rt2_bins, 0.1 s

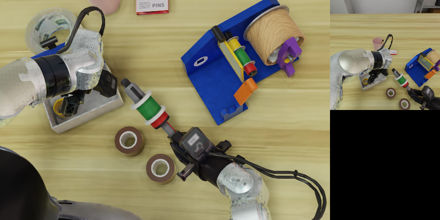R 202 -98 57, 55 68 -48, -75 66 6, 20. L 278 113 59, -20 42 -88, 98 7 -19, 55. Camera 1 -204 877, 30 15 -94, 6 -99 -14

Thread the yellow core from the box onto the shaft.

0 128 128 128 128 128 128 255 128 128 128 128 128 128 86
